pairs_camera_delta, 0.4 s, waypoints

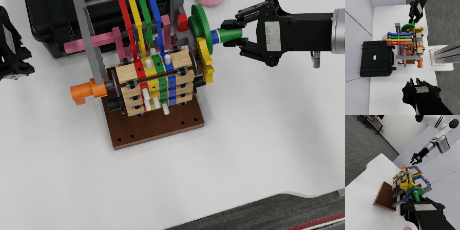R 84 -115 652, -91 -6 42, -18 -84 -51, 20. L -193 -70 597, 16 27 95, 28 91 -30, 18. Camera 822, 0 -34 -94

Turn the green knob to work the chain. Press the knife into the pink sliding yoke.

R: position x=-4 y=-16 z=-8 rotation rx=+0.2 ry=-0.3 rz=+0.3 grip=-13 | L: position x=+0 y=+0 z=+0 grip=-1
